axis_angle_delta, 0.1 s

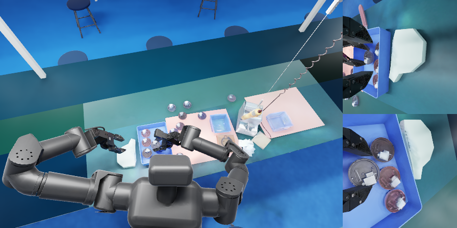R 373 106 47, 5 61 -79, 100 -7 1, 63. L 306 286 164, 17 -47 -86, 94 35 0, 61. Camera -90 -11 1272, 50 2 -87, 8 -100 2

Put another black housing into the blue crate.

right position: 0.0 0.0 -1.4; rotation: -0.06 0.97 0.23 0.2; gripper: 5.5
left position: 0.0 0.0 0.0; gripper: 6.0
